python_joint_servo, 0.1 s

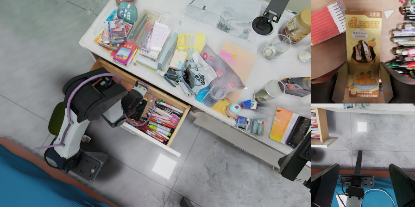R joints -11 86 109 -87 -6 -11, 275 -302 568, 45 2 -89, 2 -100 -1, 87. L joints -17 133 31 42 -8 -13, 293 188 100, 52 -1 -86, -2 -100 0, 55. Camera 153 -3 1028, 22 12 -97, 47 -88 0
right.servo_j([-0.194, 1.499, 1.908, -1.523, -0.107, -0.186])
right.gripper.move(0.087)
left.servo_j([-0.294, 2.317, 0.544, 0.731, -0.139, -0.235])
left.gripper.move(0.055)

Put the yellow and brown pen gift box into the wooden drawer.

left.servo_j([-0.291, 2.353, 0.526, 0.784, -0.137, -0.233])
left.gripper.move(0.070)
